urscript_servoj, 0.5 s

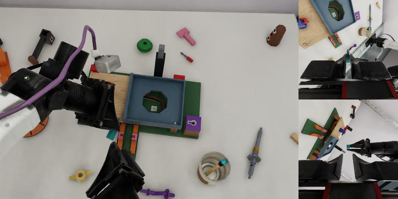R joints 86 91 58 -4 52 -85, 185 63 197, 82 43 -39, 11 54 83, 35. L joints -27 86 78 -52 30 -13, 255 74 192, 14 -64 -75, -42 -73 54, 12. Camera -12 22 863, 44 -4 -90, -1 -100 4
servoj([1.4991, 1.5934, 1.0116, -0.0764, 0.9110, -1.4808]) # right
rq_move(156) # right
servoj([-0.4691, 1.5089, 1.3582, -0.9106, 0.5320, -0.2201]) # left
rq_move(221) # left

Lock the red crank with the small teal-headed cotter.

servoj([1.4272, 1.6551, 1.0324, 0.0028, 0.8426, -1.5398]) # right
rq_move(151) # right
rq_move(255) # left
